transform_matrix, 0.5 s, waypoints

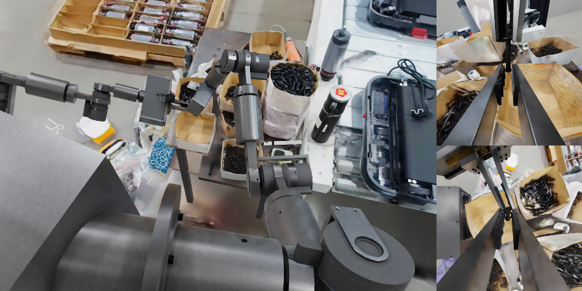R 528 9 168, 9 41 -91, 100 -4 8, 11. L 529 34 127, 37 -86 -35, -93 -31 -22, 9. Camera -103 -368 1079, 48 22 -85, 42 -91 -1
right matrix: 0.000 0.996 0.090 0.528 0.911 -0.037 0.411 0.009 0.413 0.082 -0.907 0.168; gripper: 0.011
left matrix: -0.082 -0.926 0.369 0.529 -0.406 -0.307 -0.861 0.034 0.910 -0.220 -0.351 0.127; gripper: 0.009

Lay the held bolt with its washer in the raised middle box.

right matrix: -0.003 0.996 0.090 0.528 0.911 -0.035 0.411 0.010 0.412 0.083 -0.907 0.165; gripper: 0.026
left matrix: -0.083 -0.926 0.368 0.529 -0.406 -0.306 -0.861 0.034 0.910 -0.221 -0.351 0.127; gripper: 0.005
